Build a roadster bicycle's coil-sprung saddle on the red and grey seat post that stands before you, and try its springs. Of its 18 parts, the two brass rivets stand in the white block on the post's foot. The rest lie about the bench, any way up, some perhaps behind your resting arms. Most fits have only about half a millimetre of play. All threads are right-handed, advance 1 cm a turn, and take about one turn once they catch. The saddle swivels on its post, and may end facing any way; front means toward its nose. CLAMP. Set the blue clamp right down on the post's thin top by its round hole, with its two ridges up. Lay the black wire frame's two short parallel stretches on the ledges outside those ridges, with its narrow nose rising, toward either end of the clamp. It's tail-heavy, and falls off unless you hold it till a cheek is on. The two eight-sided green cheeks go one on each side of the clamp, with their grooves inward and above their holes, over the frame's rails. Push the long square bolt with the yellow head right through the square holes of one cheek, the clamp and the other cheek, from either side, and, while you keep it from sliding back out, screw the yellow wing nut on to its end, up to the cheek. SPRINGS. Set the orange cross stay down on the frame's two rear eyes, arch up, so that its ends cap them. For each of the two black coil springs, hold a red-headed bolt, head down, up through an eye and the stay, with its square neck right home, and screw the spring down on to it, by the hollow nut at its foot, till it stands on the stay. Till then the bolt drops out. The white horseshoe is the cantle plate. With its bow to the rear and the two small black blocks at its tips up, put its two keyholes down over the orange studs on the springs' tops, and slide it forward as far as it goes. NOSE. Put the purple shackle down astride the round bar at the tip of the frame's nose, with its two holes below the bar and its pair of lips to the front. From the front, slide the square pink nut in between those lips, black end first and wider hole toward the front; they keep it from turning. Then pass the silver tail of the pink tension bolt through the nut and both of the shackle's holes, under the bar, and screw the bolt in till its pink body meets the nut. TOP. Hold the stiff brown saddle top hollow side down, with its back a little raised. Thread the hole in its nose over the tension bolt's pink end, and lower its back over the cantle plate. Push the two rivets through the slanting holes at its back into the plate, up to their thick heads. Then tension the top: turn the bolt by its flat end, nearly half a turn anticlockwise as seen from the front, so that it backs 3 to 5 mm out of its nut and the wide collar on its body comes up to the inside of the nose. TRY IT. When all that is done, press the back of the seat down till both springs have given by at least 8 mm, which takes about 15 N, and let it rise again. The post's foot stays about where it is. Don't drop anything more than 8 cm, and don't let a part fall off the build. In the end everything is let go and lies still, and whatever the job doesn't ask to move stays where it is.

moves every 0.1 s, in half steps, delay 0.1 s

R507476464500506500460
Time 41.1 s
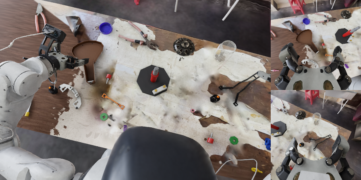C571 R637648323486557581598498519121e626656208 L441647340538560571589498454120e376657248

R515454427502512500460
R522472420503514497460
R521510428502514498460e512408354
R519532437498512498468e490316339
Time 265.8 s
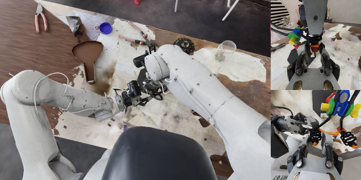C571 R521669309498600505589500545040e565586242 L524682309594503535534506406027e419615288

hold
R500500500500500500514
R500500500500500500511
R500500500500500500509
hold
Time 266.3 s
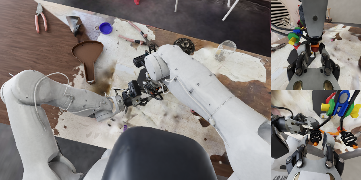C571 R521669309498600505589499545050e565586242 L524682309594503535534506406027e419615288

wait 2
R502480498
R502460498
R500448502
R500448502
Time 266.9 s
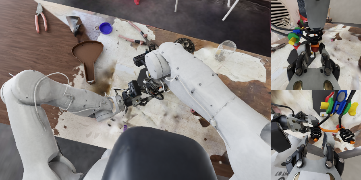C571 R522664308499600504589499545050e565585241 L524682309594503534534506406027e419615288

R498468500
R498488502
hold
hold
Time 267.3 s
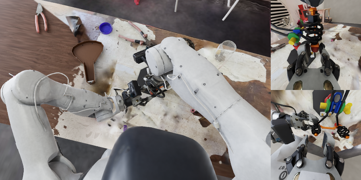C571 R522659308498600505589499545050e565584240 L524682309594503534534506406027e419615288

L500500500500500500514
L500500500500500500512
L498502500498500500510
L496506501
L497506503
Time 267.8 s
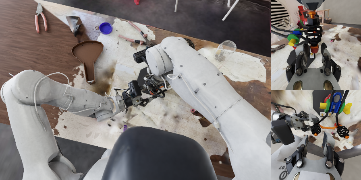C571 R522659308498600505589499545050e565584240 L524681309594502534534506406038e419615288

L496504501
L498502500
L485496495
L473492489
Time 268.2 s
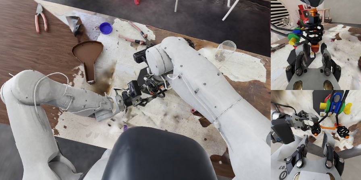C571 R522659308498600505589499545050e565584240 L524681309594503534534506406038e418615288

L473490489
L484494493
L489494494
L487494495
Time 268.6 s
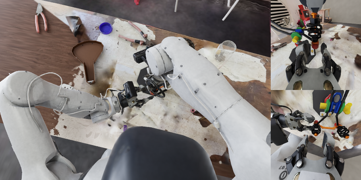C571 R522659308498600505589499545050e565584240 L519680307594503534534505406038e415613286

L487494495
L489496494
L489496494
L489496496
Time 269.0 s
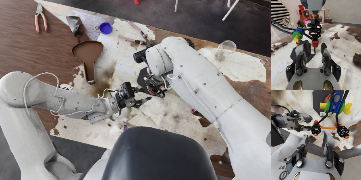C571 R522659308498600505589499545050e565584240 L517679306594503534534505406038e413612285

L489496496
L493496495
L498498498
hold
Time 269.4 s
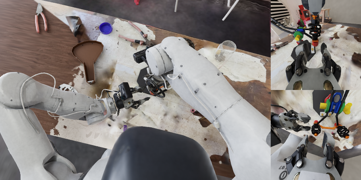C571 R522659308498600505589499545050e565583239 L515678305594503534534505406038e412611284

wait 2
R525484495
R551470491
R565462490
R540478494
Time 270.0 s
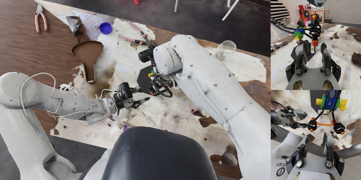C571 R528655307498600504589500546050e569582237 L515678305594503534534505406038e412611284

R541484493
R557484488
R573480486e529486465
R543488491e507486474
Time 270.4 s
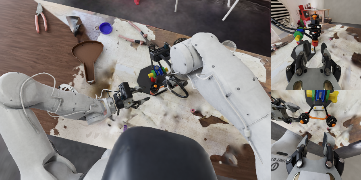C571 R538651305498600504589500546050e575581233 L515678305594503534534505406038e412611284

R545494492
R559498489
R575498488
R543500491
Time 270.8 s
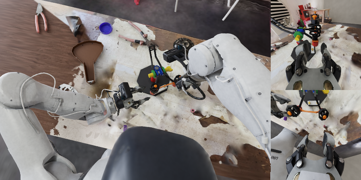C571 R550650304498600505589499546050e579579228 L515678305594503534534505406038e412611284

R543500491
R559500487e517494476
R575500486e520494471
R545500490
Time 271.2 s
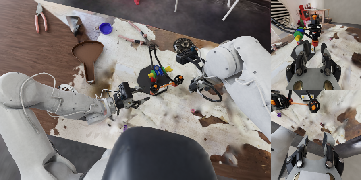C571 R561650302498600504589500546050e584579224 L515678305594503534534505406038e412611284

R545502492
R559502489
R573504486
R543502491e501494485
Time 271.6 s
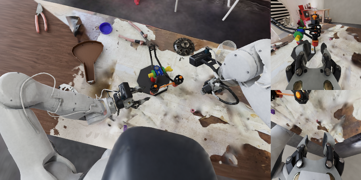C571 R572650300498600505589499546050e588579220 L515678305594503534534505406038e412611284

R541512491e497494488
R555522490
R568530485
R559540487
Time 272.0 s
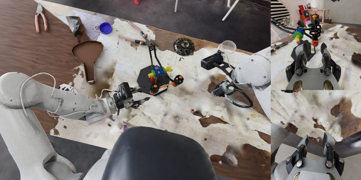C571 R583653298499600505589499546050e591580217 L515678305594503534534505406038e412611284

R551550489
R543552489498502502500e510506500
R527536490e498500502
R521530493
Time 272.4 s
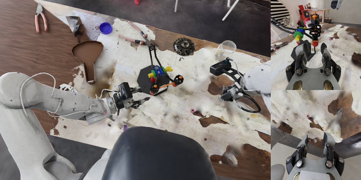C571 R592662296498600505589500545050e595582216 L515678305594503534534505406038e412611284

R520530496
R519530494
R515526495
R511520496
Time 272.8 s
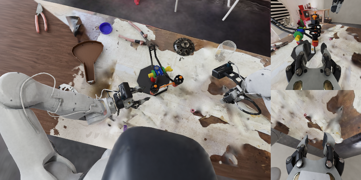C571 R597667295498600505589500545050e597583216 L515678305594503534534505406038e412611284

R509518496
R507516496
R507514496
R507514496
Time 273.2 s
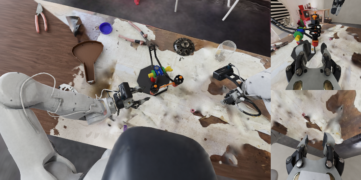C571 R599670295498600505589500545050e598584217 L515678305594503534534505406038e412611284

R507514496
R503510497
R500504498
hold
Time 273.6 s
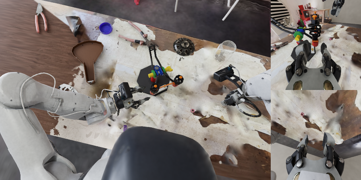C571 R600672295498600505589500545050e599585217 L515678305594503534534505406038e411611284

hold
L471500490497490503514
L442500480491480506514
L438498477489480506509
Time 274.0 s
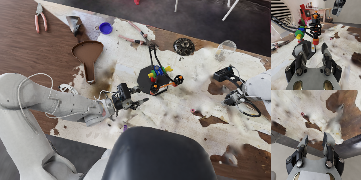C571 R600672295498600505589500545050e599585217 L511678304592505539538504408047e409610282

L456482497488476509500
L469468517484470510500
L500442539486470509500
L525430558488470509500
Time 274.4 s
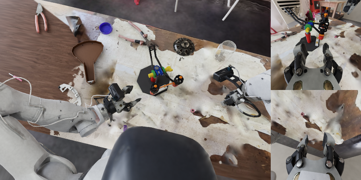C571 R600672295498600504589500545050e599585217 L503676306582517555556498417052e401604275

L538416563490472508500e503472483
L540420561490472508500e515472493
L539416565489472506500
L541420565490472508500
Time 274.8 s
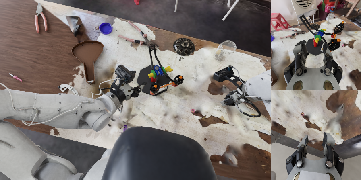C571 R600672295498600505589500545050e599585217 L509661322563533571576494436052e404597272

L539416569490472508500
L539418567490472508500
L536426572490470510500
L536440570488470511500e601442482
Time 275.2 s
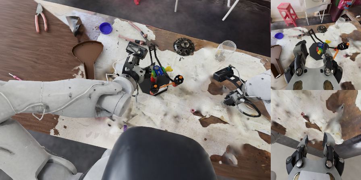C571 R600672295498600505589500545050e599585217 L515649334545543578588494452052e415589272

L527478568490472508500e602456488
L517506568493474508500
L506528556491480508500
L506538546491484508500e572500503
